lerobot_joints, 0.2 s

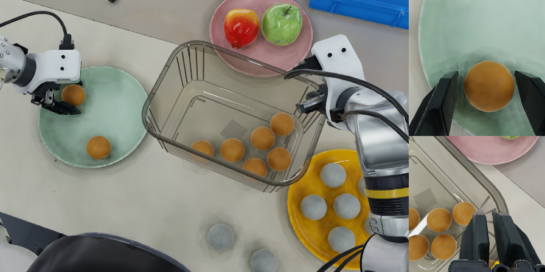R joints -72 -43 36 17 36 72 35, 397 -102 118, 43 40 -81, 67 -74 -1, 7. L joints -52 62 -57 61 -29 -14 -73, 314 281 22, 22 -45 -87, -93 -37 -4, 51. Camera 68 -43 695, 35 12 -93, 33 -94 0
{"right_j1.pos": -72.1, "right_j2.pos": -43.3, "right_j3.pos": 35.8, "right_j4.pos": 17.3, "right_j5.pos": 36.3, "right_j6.pos": 72.3, "right_j7.pos": 34.8, "right_grip.pos": 8, "left_j1.pos": -52.0, "left_j2.pos": 61.5, "left_j3.pos": -57.0, "left_j4.pos": 60.6, "left_j5.pos": -29.4, "left_j6.pos": -14.2, "left_j7.pos": -73.2, "left_grip.pos": 62}

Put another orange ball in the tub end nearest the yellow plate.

{"right_j1.pos": -72.1, "right_j2.pos": -43.3, "right_j3.pos": 35.8, "right_j4.pos": 17.3, "right_j5.pos": 36.3, "right_j6.pos": 72.3, "right_j7.pos": 34.8, "right_grip.pos": 0, "left_j1.pos": -52.0, "left_j2.pos": 61.5, "left_j3.pos": -57.0, "left_j4.pos": 60.6, "left_j5.pos": -29.4, "left_j6.pos": -14.2, "left_j7.pos": -73.2, "left_grip.pos": 30}
